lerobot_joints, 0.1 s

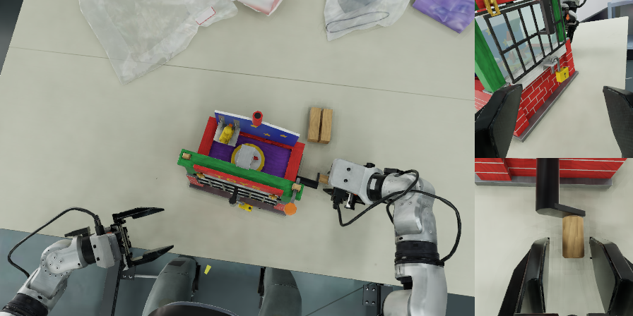R joints -50 -56 38 31 18 -1 71, 322 -169 36, 14 62 -77, 99 -11 9, 29. L joints 27 61 -3 -17 -39 -41 -45, 171 120 118, 43 -90 -3, -88 -42 -23, 60. Camera 141 -16 837, 24 4 -97, 17 -98 0
{"right_j1.pos": -50.3, "right_j2.pos": -56.0, "right_j3.pos": 38.0, "right_j4.pos": 31.3, "right_j5.pos": 18.2, "right_j6.pos": -1.3, "right_j7.pos": 71.5, "right_grip.pos": 35, "left_j1.pos": 26.9, "left_j2.pos": 61.0, "left_j3.pos": -3.0, "left_j4.pos": -16.7, "left_j5.pos": -38.8, "left_j6.pos": -41.5, "left_j7.pos": -44.9, "left_grip.pos": 73}

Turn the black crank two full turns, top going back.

{"right_j1.pos": -50.1, "right_j2.pos": -60.4, "right_j3.pos": 35.7, "right_j4.pos": 30.2, "right_j5.pos": 20.9, "right_j6.pos": -1.5, "right_j7.pos": 74.9, "right_grip.pos": 36, "left_j1.pos": 26.9, "left_j2.pos": 61.0, "left_j3.pos": -3.0, "left_j4.pos": -16.7, "left_j5.pos": -38.8, "left_j6.pos": -41.5, "left_j7.pos": -44.9, "left_grip.pos": 72}
